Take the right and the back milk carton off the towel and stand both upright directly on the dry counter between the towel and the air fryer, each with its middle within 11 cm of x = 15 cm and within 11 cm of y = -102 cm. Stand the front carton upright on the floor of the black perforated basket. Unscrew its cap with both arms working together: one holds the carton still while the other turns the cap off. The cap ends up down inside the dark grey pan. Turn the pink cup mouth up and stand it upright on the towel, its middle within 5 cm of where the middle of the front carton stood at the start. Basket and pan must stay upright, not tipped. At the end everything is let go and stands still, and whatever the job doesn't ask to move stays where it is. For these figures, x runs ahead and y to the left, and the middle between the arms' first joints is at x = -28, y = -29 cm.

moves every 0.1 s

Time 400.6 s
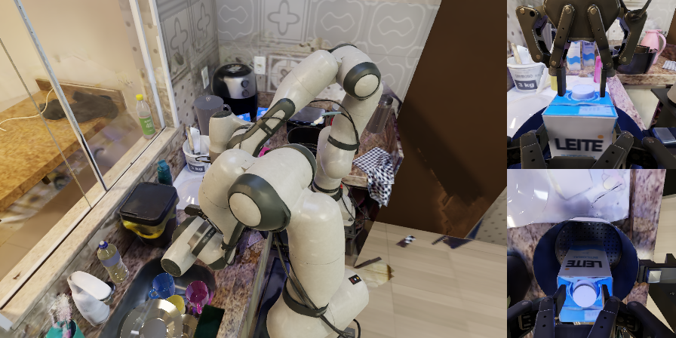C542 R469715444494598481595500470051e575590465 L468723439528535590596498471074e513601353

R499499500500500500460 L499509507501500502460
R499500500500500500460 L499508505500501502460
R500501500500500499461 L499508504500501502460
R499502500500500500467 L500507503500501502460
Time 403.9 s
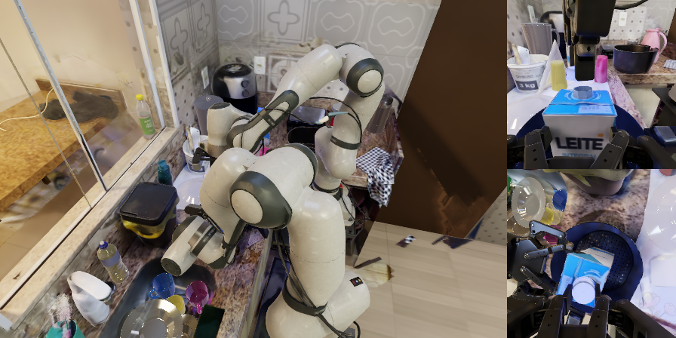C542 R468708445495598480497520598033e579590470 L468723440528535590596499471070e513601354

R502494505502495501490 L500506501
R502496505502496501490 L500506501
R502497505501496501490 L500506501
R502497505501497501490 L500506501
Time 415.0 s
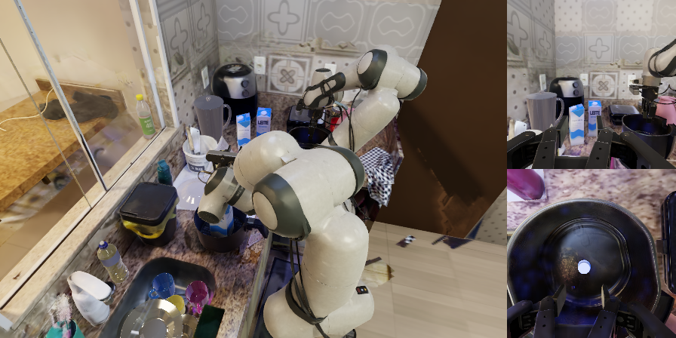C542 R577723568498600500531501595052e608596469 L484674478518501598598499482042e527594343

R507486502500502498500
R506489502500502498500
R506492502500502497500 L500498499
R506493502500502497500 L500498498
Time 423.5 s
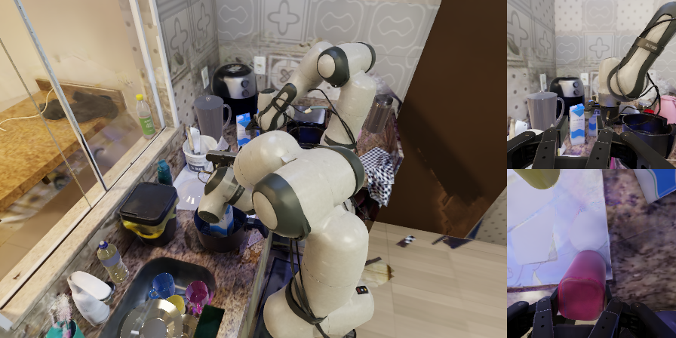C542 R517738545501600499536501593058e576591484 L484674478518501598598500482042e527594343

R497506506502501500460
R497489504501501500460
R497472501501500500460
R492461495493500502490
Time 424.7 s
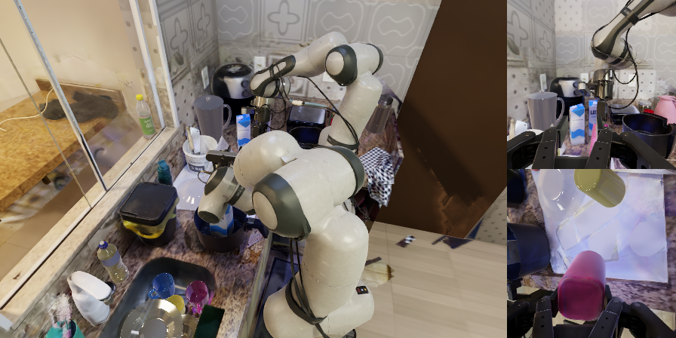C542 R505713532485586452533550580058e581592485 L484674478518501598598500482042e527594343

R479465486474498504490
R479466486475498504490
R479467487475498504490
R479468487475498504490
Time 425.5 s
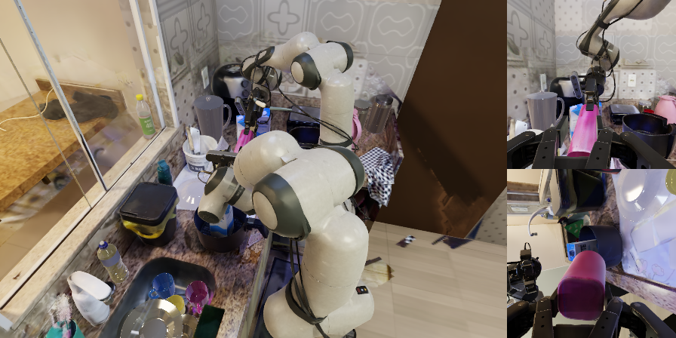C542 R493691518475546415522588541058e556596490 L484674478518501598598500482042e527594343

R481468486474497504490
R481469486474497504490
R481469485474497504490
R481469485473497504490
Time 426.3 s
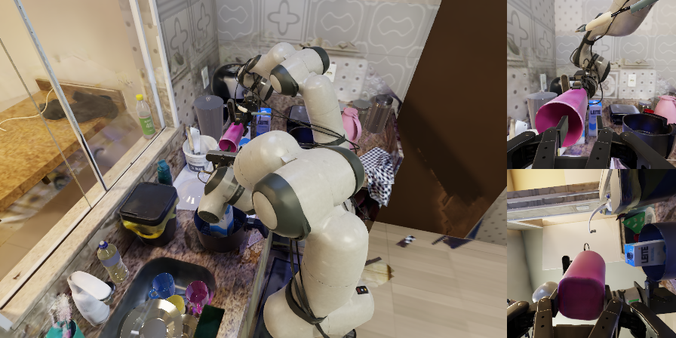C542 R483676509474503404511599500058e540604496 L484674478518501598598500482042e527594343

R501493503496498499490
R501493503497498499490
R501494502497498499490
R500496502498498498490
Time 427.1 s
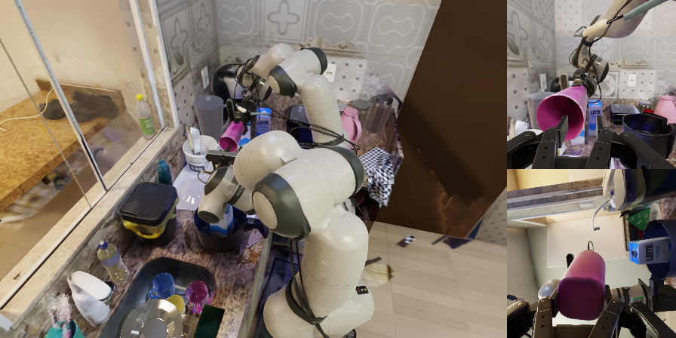C542 R483675509476500403512599497058e539605498 L484674478518501598598500482042e527594343

hold
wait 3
L502501511
L504501522
L505502528
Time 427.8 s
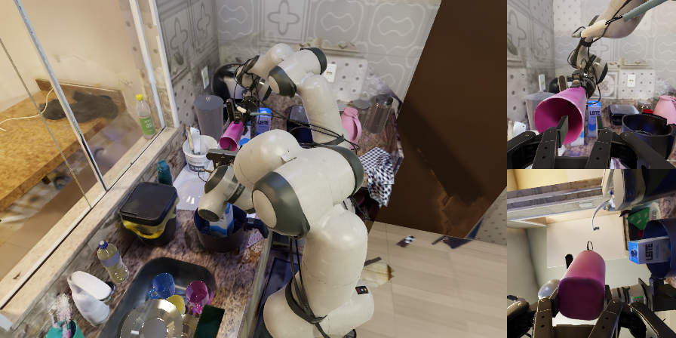C542 R483675510476500403512599497058e539605498 L485674481519501598598500481042e527594344

L505503530
L502504527
L500504522500497499500
L498503516500496499500
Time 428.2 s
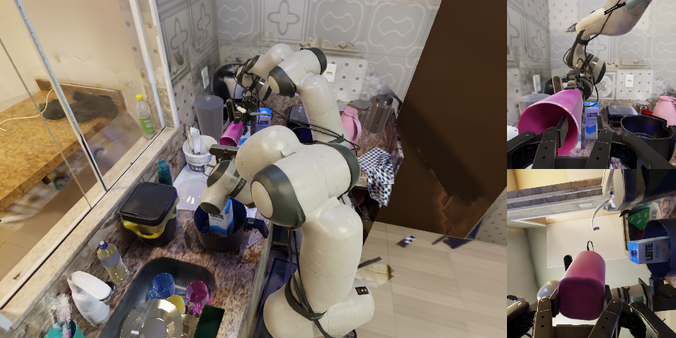C542 R483675510476500403512599497058e539605498 L487675487521501598598500479042e527596349

L497502512500496499500
L496501508500496500460
L496501506500496500460
L496500505500497500462
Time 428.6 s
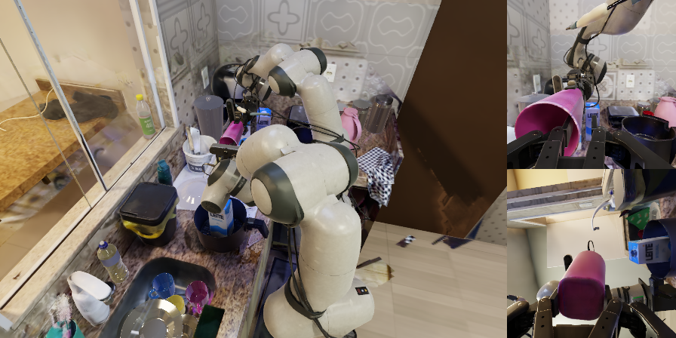C542 R483675510476500403512599497058e539605498 L487675489521500598598500479024e527596351

L497500504500497500471
L497500504500497500480
L498501503500497500489
L500501503500498500494
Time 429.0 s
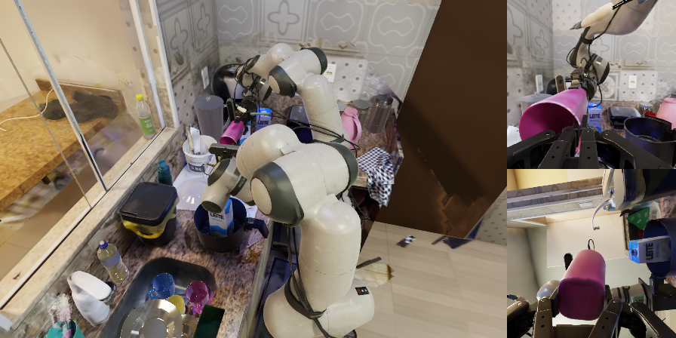C542 R483674510476500403512599497058e539605498 L486675489519500598598499481006e527597351

L501501503500498501494
R500501504500501500532 L500501496500499501494
R502501510500500500532 L498501490
R504500520500500500532 L496501481
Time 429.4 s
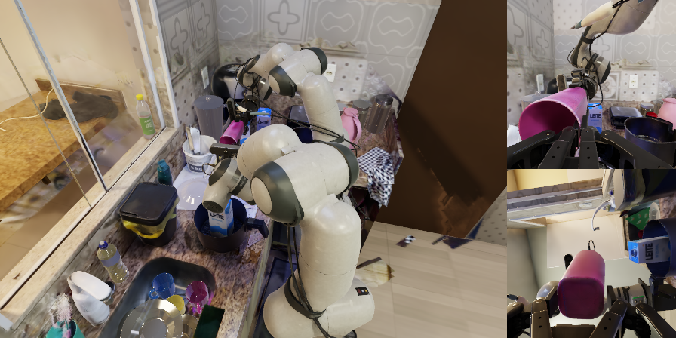C542 R483674511476500403512599497071e539605498 L486675490518500598598499482005e527596351

R507501530500500500524 L495500473
R509502536500500500514 L493507469493500503495
R509506538 L494511467486500505495
R508507535 L496515472480501506495
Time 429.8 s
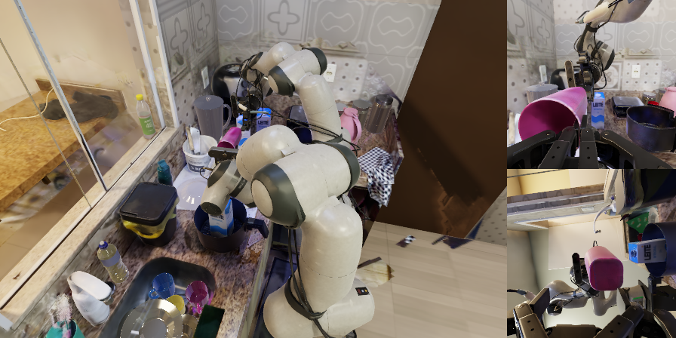C542 R486672519473500404511599497089e539607502 L484681485516511598599501483005e527596349

R506507532500497499500 L499516477477501505495
R505504527500496499500 L503518485476501505495
R504501524500496499500 L504521493476501506495
R503497519500496499500 L504523499476501506495
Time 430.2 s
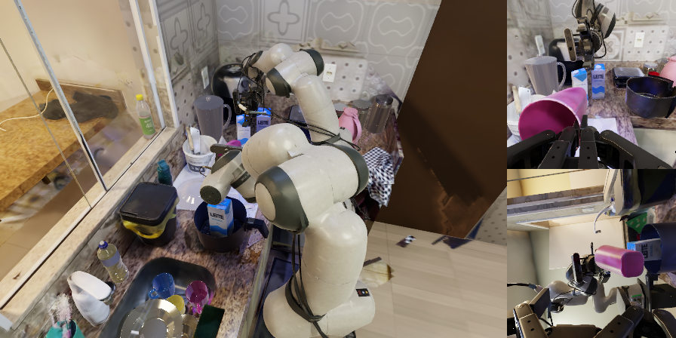C542 R488671526473500404511599497089e538610506 L484688482515536592598503483005e529594346

R502494517500497499500 L502525501476501506495
R501490514 L499527503475501506495
R501488512 L497530504475501506495
R500492509 L496532505474500506495
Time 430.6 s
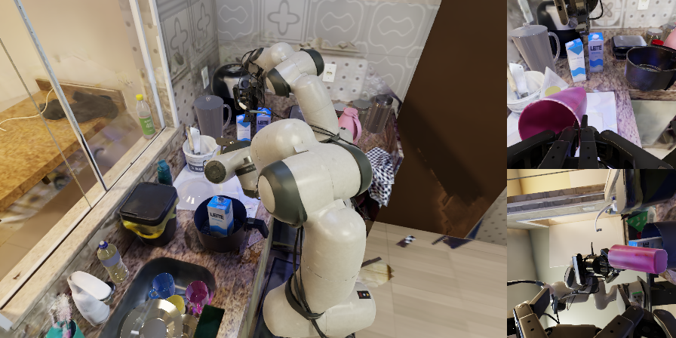C542 R489667529475501403512599498089e538611507 L485696482513559580598505481005e531595349

R499497506 L495534505474499506495
R498500504 L495534505474499506495
R498502503 L495535504474499506495
R498502503 L494535503474499507495
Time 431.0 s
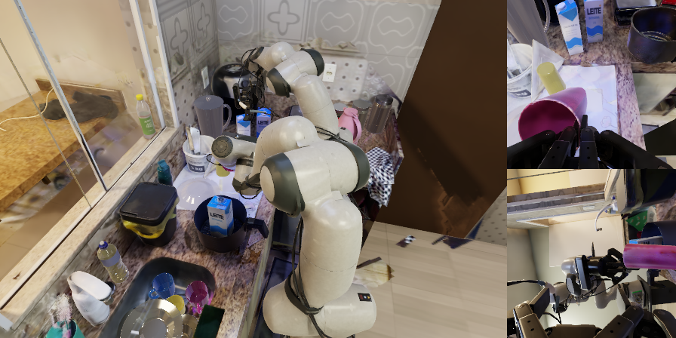C542 R489666530475501403512599498089e538611508 L486704484509578562598506479005e532598357

R498502503 L492536502474499507495
R498502503 L492537500474498507495
R498503503 L493538498473499506495
R498503503 L491538497471499506495
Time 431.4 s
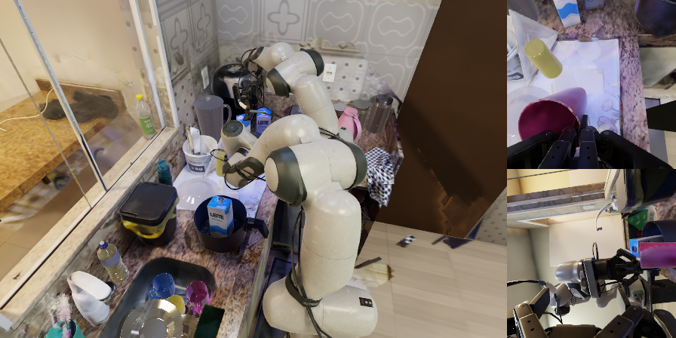C542 R489666530476501403512599497089e538611508 L488713486503591542597508477005e535603365

R498502502 L489537496470498506495
R499501501 L487537496470498507495
L485535496471498508495e504535543
L484528494477498507495e500529534
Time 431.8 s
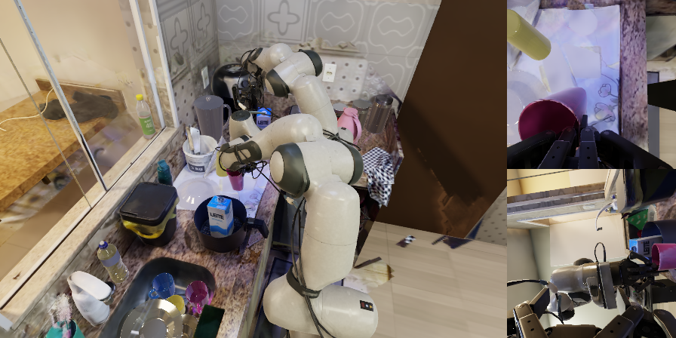C542 R488667531476500403513599497089e537612509 L489722488498598519597507475005e538610376

L482524492482498506495
L483521490486498504495
L483518487487498503495
L483515485488498502495
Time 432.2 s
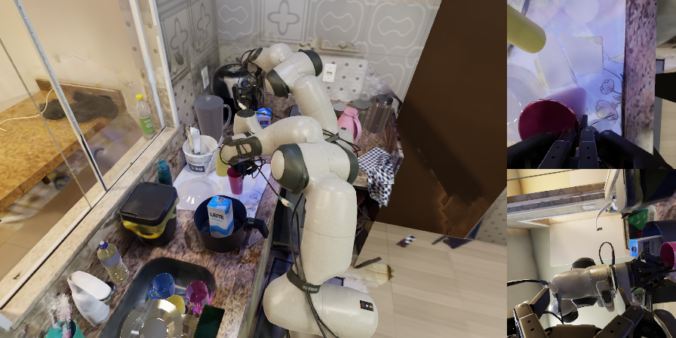C542 R488667531476500403513599497089e537612509 L489728490494599510596508474005e539616382

L483512485489498502495
L482511484491498502495
L482511483492497501495
L483512482493497501495
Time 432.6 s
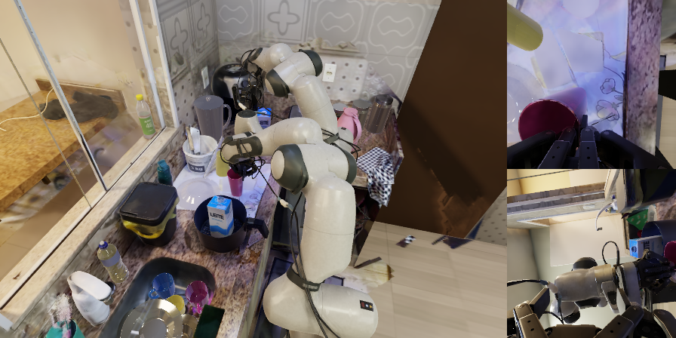C542 R488667531476500403513599497089e537612509 L489731490493600507596508474005e539619384

L483509482493498501495
L484506483494498501495
L484503484494498501495
L484502484495498500495
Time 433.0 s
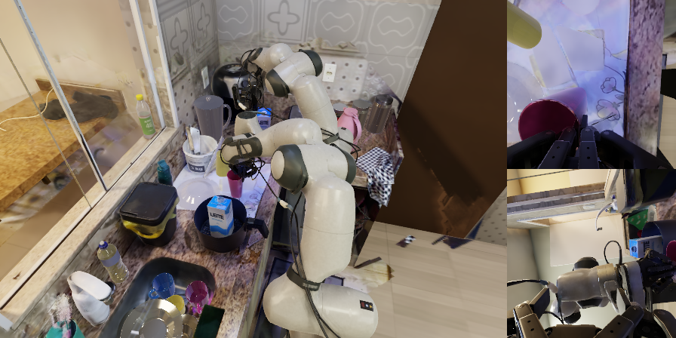C542 R488667531476500403513599497089e537612509 L489732490493600506596508474005e539619385

L484502483495498500495
L485503483494498500495
L487502484495498500495
L493501490496499500495
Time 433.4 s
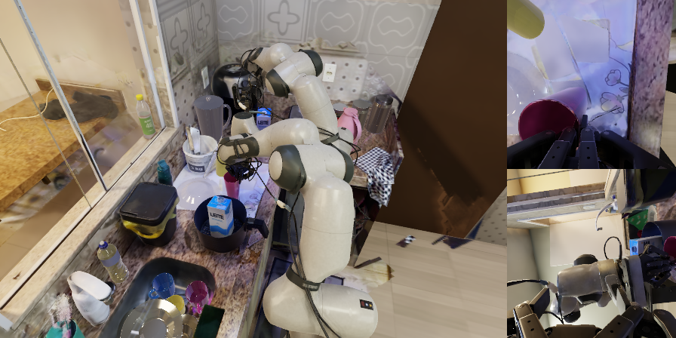C542 R488666531476500403512599497089e537612509 L485733487493600502597508475005e537619385

L499500495
L503500499
L504500501
L502500501
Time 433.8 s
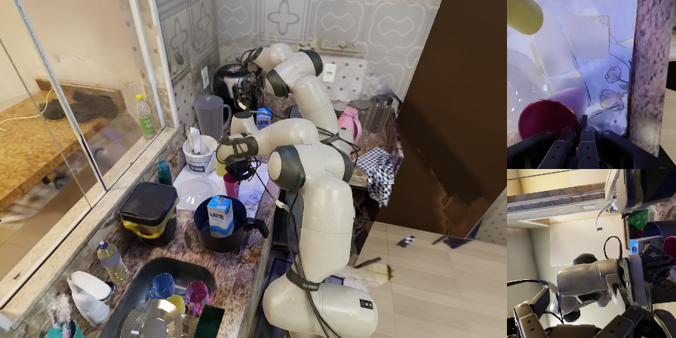C542 R488666531476500403512599497089e538612509 L485733486493600501597507475005e537620385

hold
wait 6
L500507500
L500514500
L500518500
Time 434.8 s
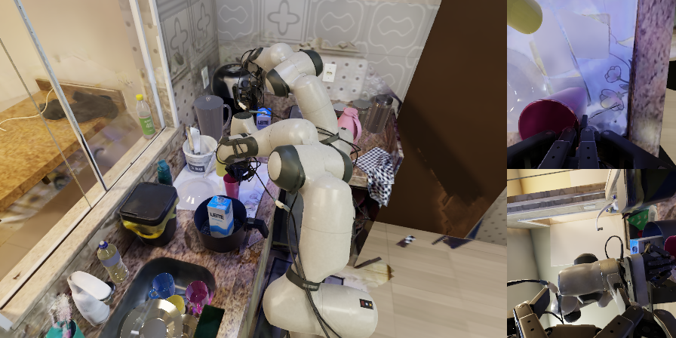C542 R488666531476500403512599497089e538612509 L485734485493600500597507475005e537620386

L500519501
L500516503
L499512504
L500507505503500500540
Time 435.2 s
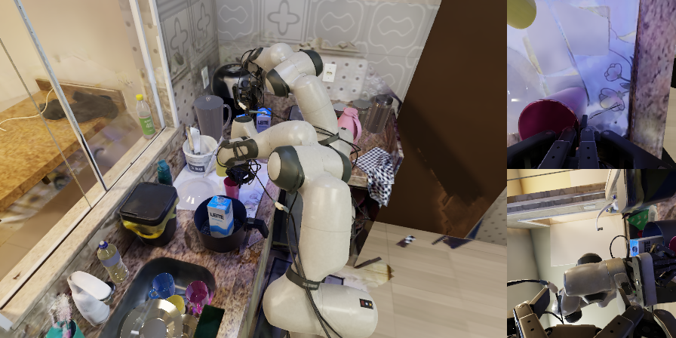C542 R488666531476500403512599497089e538612509 L485738485493600499597507475006e537622387

L500505505503500500540
L500505504503500500540
L500505504503500500540
L500490503503500500533
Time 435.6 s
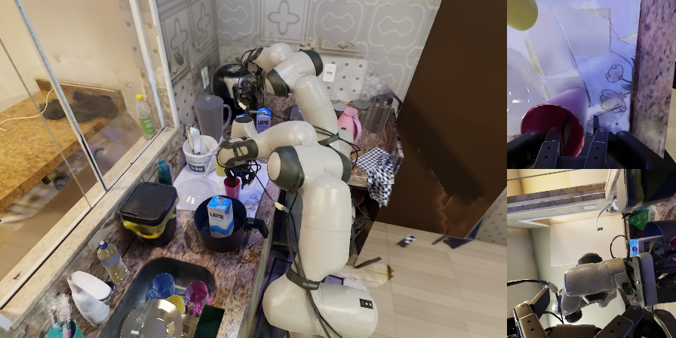C542 R488666531476500403512599497089e538612508 L484738486492600500597508475038e537621387

L501476502502500499524
L502461500501500499516
L502448499501500499507
L501446495
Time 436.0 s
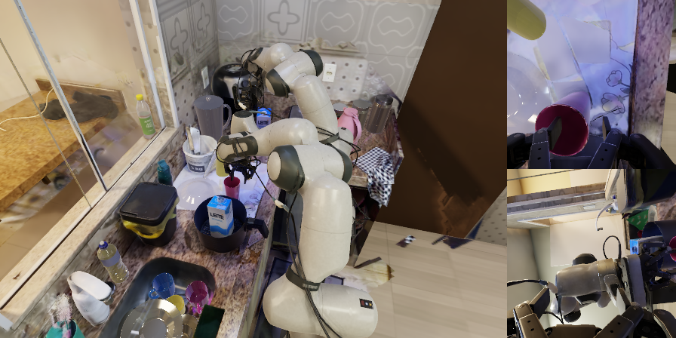C542 R488666531476500403512599497089e538612508 L485730488493600503597508475058e537619385

L501450492
L501466491
L502481491
L502492491497499501500
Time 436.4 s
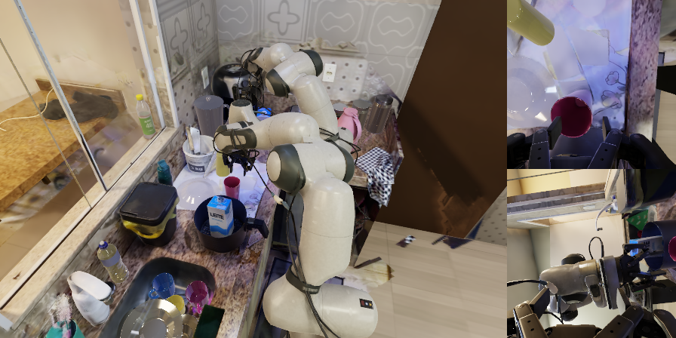C542 R488666531476500403512599497089e538612508 L484720488494600504597507475058e536615381

L502497492497499501500
L502497492497499501500
L501497494
L500497496
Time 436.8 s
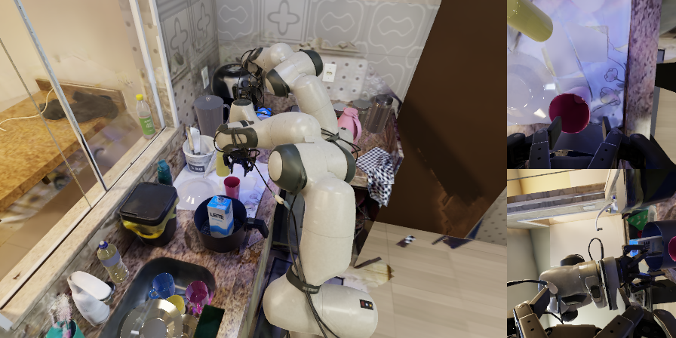C542 R488666531476500403512599497089e538612508 L485720486493600502597507475058e537615381

L500498498
L500498499
L500499499
hold
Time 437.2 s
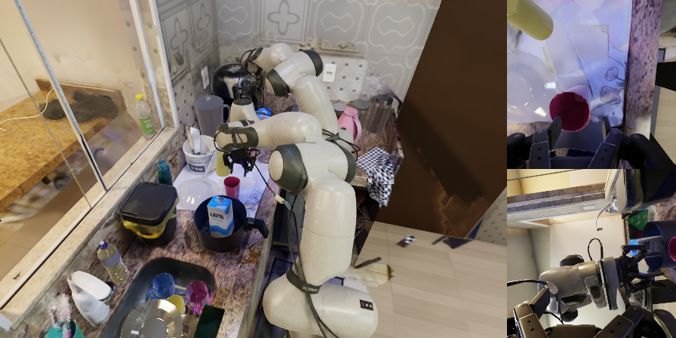C542 R488666531476500403512599497089e538612508 L485719486493600501597507476058e537615381

hold
hold
hold
hold
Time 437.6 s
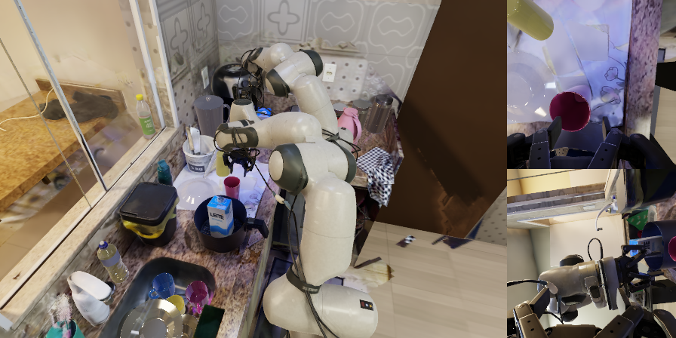C542 R488666531476500403512599497089e538612508 L485719486493600501597507476058e537615381

hold
hold
hold
hold
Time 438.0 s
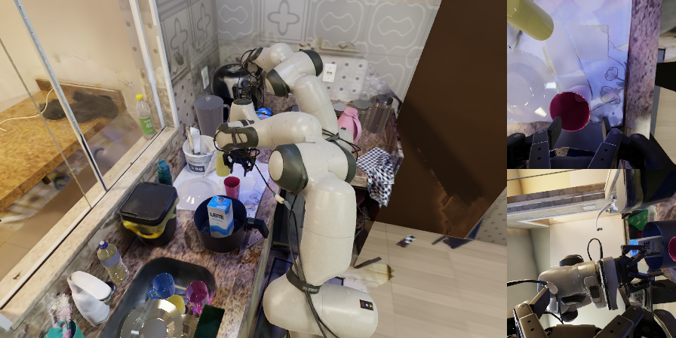C542 R488666531476500403512599497089e538612508 L485719486493600501597507476058e537615381

hold
hold
hold
hold
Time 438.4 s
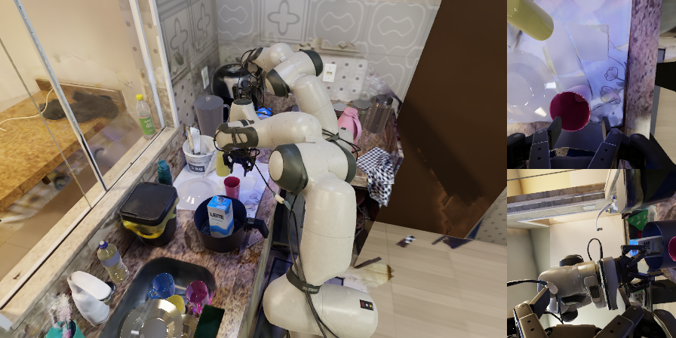C542 R488666531476500403512599497089e538612508 L485719486493600501597507476058e537615381

done
